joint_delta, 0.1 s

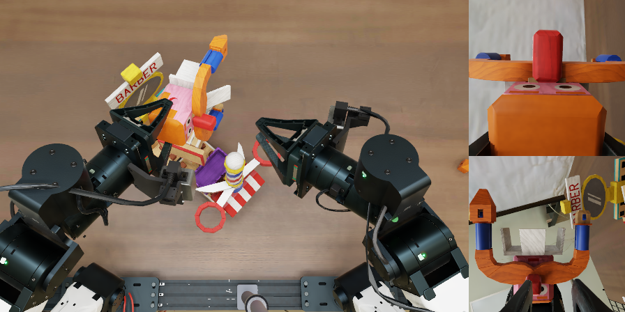R joints 28 48 60 -28 -22 97, 229 -52 371, 61 75 -26, -33 -6 -94, 30. L joints -29 46 62 -30 7 81, 244 87 382, 78 -58 -26, -31 0 -95, 54. Camera 32 -2 896, 29 -1 -96, 0 -100 1

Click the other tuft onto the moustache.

R397493513355403384501 L500502500504496499484
